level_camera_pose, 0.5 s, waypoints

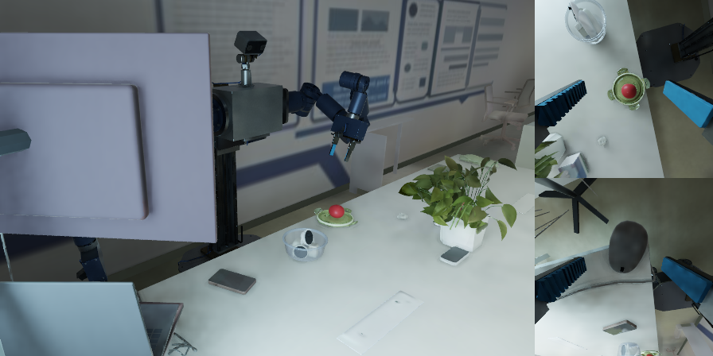R -469 708 972, 15 99 7, -44 0 90, 90. L 298 477 1579, -30 94 -17, -48 1 88, 92. Base. Camera 783, 0 34 94, 100 0 0
R383677493515599507456500590090 L575619645470594483452501588092 B500500500

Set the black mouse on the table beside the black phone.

R383686494517599502482501598088 L575619645470594483452500588092
